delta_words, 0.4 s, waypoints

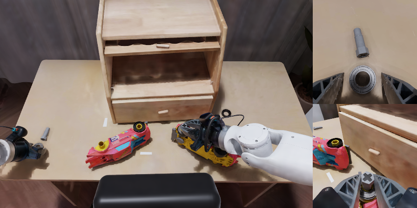R 108 722 420, -67 53 52, 62 0 79, 18. L -443 841 396, 17 85 49, 94 0 -33, 55. Camera 853, 1 81 58, 100 -1 0

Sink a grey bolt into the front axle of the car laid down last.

R right 1 down 8 tipaway 0 close 18 L right 0 tipaway 0 open 1
